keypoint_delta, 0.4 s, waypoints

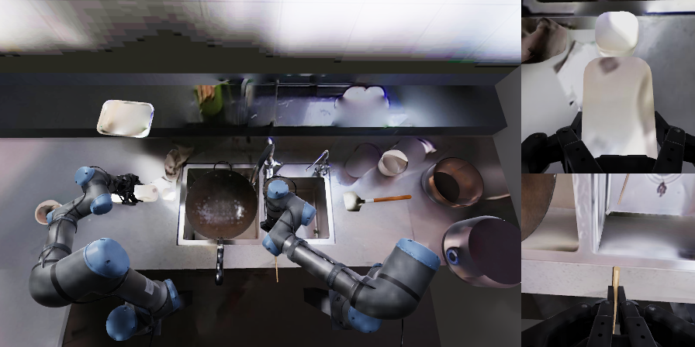R 101 1308 158, 2 91 -42, 100 0 6, 5. L -525 1367 354, 40 91 2, 3 1 -100, 75. Camera 1413, 3 95 32, 100 -3 0

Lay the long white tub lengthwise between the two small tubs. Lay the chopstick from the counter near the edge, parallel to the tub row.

R394499491468500513456500497 L499531500502498486502500511
